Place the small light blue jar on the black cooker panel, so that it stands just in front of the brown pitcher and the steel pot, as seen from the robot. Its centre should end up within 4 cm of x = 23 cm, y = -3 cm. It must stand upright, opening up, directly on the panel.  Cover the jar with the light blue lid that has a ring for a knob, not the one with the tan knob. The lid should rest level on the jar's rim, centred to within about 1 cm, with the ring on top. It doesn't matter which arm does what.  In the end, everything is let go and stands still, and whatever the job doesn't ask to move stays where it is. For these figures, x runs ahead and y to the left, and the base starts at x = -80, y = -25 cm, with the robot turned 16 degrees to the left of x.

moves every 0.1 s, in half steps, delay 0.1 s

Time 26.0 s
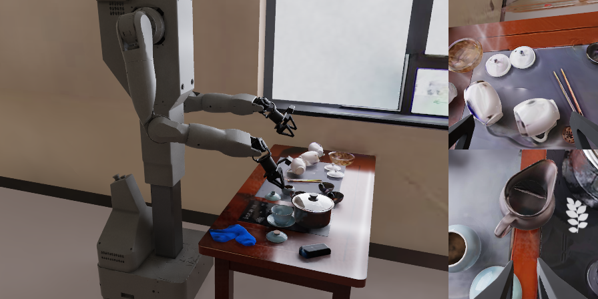C520 R565708682555582487475501403019e431638677 L590672770577562484469515406089e444641809 E500542

R497500505501498502505
R497498505
R497500505500500500505
R497500503
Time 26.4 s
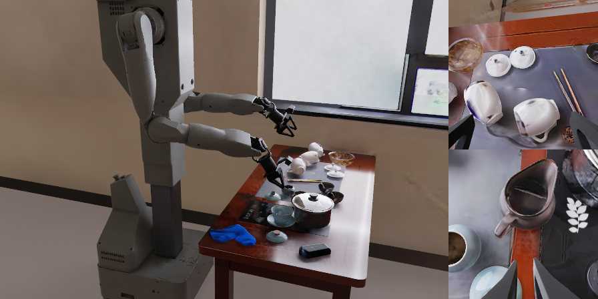C520 R565708682555582487475501403014e430638677 L590672770577562484469515406089e444641809 E500542

R497500505501500502505
R497498505501500502505
R497500505
R497500505502500499505
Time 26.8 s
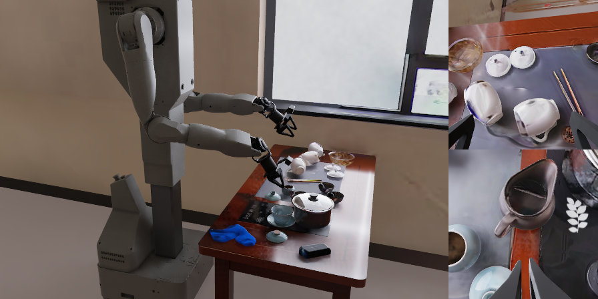C520 R565708682555582486475501403006e430638677 L590672770577562484469515406089e444641809 E500542

R497500505
R497500503501500502505
R497500505501500502505
R498498507
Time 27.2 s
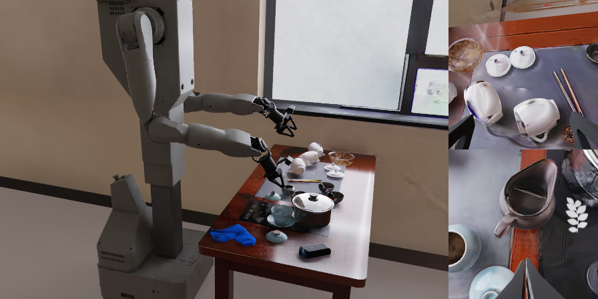C520 R565708682555582486475501403000e430638677 L590672770577562484469515406089e444641809 E500542

R497498505502498499505
R497500505
R497500503
R497500503
